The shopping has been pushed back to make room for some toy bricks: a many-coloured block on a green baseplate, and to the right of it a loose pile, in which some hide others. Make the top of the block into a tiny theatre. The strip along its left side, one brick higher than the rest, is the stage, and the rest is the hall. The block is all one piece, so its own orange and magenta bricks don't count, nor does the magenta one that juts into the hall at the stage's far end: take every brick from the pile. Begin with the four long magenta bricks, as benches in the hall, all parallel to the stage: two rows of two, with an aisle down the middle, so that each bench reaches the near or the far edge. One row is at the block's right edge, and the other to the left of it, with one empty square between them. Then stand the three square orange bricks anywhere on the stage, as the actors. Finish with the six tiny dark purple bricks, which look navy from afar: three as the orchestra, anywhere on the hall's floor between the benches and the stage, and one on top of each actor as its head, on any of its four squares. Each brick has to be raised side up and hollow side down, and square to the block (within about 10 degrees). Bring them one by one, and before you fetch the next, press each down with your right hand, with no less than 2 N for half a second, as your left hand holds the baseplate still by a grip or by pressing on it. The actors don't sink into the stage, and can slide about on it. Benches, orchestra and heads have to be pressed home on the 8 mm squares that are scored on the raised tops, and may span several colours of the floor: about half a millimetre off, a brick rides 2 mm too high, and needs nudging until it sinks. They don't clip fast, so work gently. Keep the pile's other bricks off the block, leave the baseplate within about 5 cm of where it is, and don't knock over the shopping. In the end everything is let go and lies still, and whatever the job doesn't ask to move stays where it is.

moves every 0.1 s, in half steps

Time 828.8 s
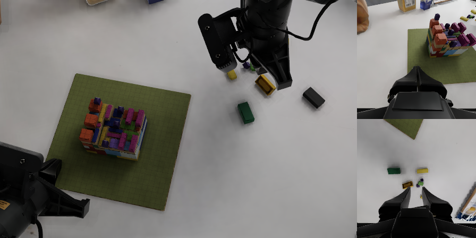C566 R528662346509599505475497597027 L451670310523568570595499470000

R492502512495528509500 L498512491
R492504512496526507500 L500512492
R492506514495528509500 L500512492
R495504511496522505500 L498512491
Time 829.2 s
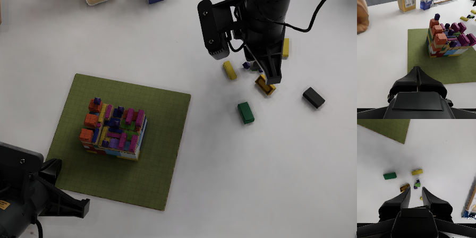C566 R527662348505600503488498599027 L451670310523568570595499470000

R495508509496520505500 L496512491
R495512509496520505500 L498512491
R495516509498524508500 L498512491
R497512510498518508500 L498512493
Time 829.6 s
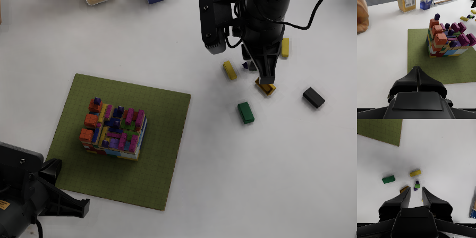C566 R526664349503600501498499600027 L451670310523568570595499470000

R498508508499512504500 L498512493
R499506504499506502500 L498512493
R499504504 L498512491
R499502504 L498512491
